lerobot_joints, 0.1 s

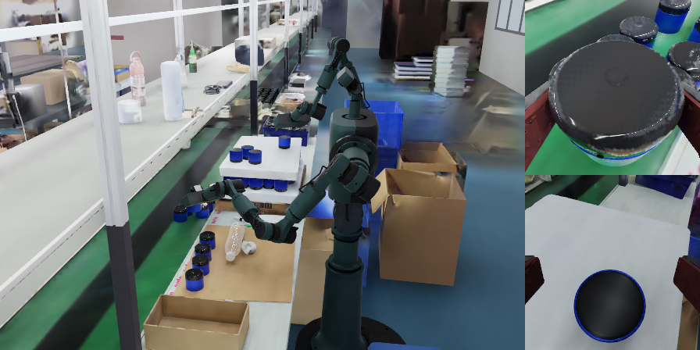R joints 66 95 106 131 96 -59 -29, 297 -468 296, 36 -76 -54, -90 -43 0, 76. L joints -125 -98 143 -73 -18 41 -6, 628 -18 83, 55 -66 -51, -77 -63 0, 59. Camera 86 1829 897, 13 -93 -34, -99 -14 0
{"right_j1.pos": 66.3, "right_j2.pos": 95.2, "right_j3.pos": 105.6, "right_j4.pos": 131.0, "right_j5.pos": 96.5, "right_j6.pos": -58.6, "right_j7.pos": -29.4, "right_grip.pos": 88, "left_j1.pos": -125.2, "left_j2.pos": -98.3, "left_j3.pos": 143.1, "left_j4.pos": -72.8, "left_j5.pos": -18.0, "left_j6.pos": 41.3, "left_j7.pos": -5.8, "left_grip.pos": 68}

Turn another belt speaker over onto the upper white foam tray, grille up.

{"right_j1.pos": 66.3, "right_j2.pos": 95.2, "right_j3.pos": 105.6, "right_j4.pos": 131.0, "right_j5.pos": 96.5, "right_j6.pos": -58.6, "right_j7.pos": -29.4, "right_grip.pos": 89, "left_j1.pos": -125.1, "left_j2.pos": -98.5, "left_j3.pos": 143.0, "left_j4.pos": -73.1, "left_j5.pos": -18.5, "left_j6.pos": 40.7, "left_j7.pos": -6.5, "left_grip.pos": 51}
